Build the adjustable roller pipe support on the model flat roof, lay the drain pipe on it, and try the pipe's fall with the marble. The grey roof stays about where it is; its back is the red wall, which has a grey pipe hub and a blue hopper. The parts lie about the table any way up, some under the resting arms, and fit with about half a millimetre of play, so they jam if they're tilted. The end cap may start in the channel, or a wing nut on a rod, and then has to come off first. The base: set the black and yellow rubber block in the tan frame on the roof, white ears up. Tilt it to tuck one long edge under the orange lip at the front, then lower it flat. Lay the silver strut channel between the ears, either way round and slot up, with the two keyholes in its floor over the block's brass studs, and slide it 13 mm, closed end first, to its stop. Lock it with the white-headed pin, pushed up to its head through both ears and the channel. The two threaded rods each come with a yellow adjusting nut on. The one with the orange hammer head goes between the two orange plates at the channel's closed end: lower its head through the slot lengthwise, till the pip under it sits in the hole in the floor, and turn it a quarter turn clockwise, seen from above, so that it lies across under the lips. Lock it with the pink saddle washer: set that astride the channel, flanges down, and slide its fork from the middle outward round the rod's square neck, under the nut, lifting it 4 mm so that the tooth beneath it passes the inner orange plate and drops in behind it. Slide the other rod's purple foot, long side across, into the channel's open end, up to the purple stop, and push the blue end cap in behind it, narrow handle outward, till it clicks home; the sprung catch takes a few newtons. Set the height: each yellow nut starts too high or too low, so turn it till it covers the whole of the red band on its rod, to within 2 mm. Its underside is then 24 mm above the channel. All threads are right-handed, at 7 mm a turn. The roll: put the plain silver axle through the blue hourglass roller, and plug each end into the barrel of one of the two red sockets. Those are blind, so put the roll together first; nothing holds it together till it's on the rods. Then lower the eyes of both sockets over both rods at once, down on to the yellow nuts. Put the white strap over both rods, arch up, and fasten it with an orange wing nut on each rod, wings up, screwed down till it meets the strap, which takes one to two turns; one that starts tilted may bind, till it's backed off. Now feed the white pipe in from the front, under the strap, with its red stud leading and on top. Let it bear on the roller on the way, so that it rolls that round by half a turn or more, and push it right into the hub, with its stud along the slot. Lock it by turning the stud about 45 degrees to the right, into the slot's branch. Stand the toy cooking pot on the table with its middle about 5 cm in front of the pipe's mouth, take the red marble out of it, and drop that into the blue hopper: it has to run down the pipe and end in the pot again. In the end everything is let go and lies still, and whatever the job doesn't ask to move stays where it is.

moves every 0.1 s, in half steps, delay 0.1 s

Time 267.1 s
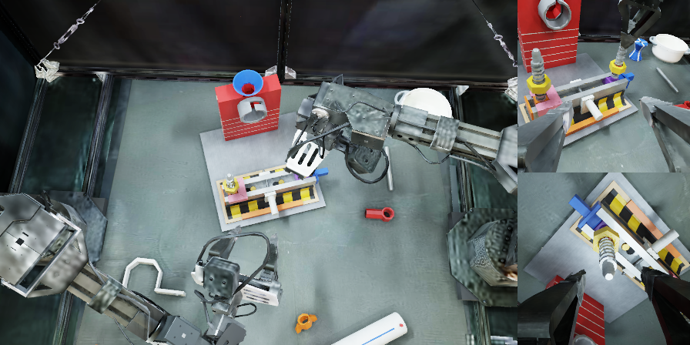C569 R522694331498600500450499414047 L498693297529525592594473478058

R494452473492528518500 L492490539470472482500
R505478461486530518500 L490492539467470481500
R508494455484534518500 L488492538467470481500
R504498453482534519500 L490492533468470480500
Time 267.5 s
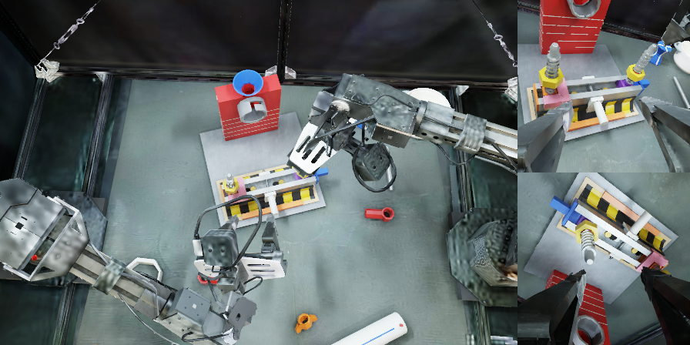C569 R522688325486599494435486425047 L496693304515540591592462501058

R498496453482536519500 L491492532468470480495
R494498454482536519500 L489492532468470480495
R492502456481536520500 L489492532468472480500
R494506457481536520500 L489492529468472480500
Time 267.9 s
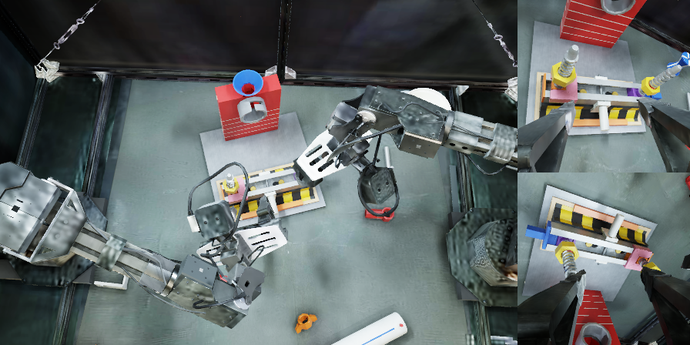C569 R522686318472595488423470443047 L494693309504554584585455526054

R492508459481536520505 L490492528468470480500
R491510460481536520505 L492492526467470481500
R489512461481538517500 L492492524468470480500
R491514463479538519500 L492492524468470480500
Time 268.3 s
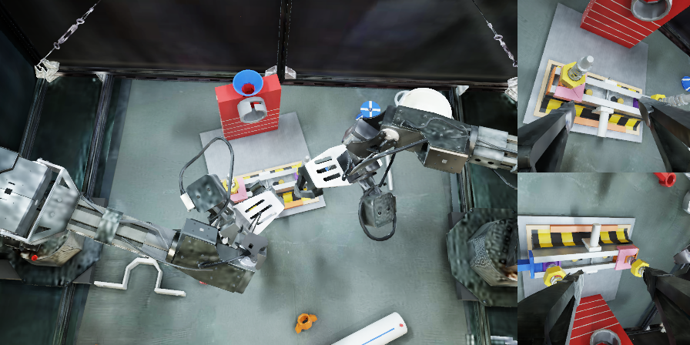C569 R521686311457589486418455465051 L492693315495569572574454549054

R492512464479536519500 L490490522470470482495
R493514469481534517500 L492492518473472482495
R494512478485524511500 L497490511481480485500
R494512484487522509500 L497490506482482486500
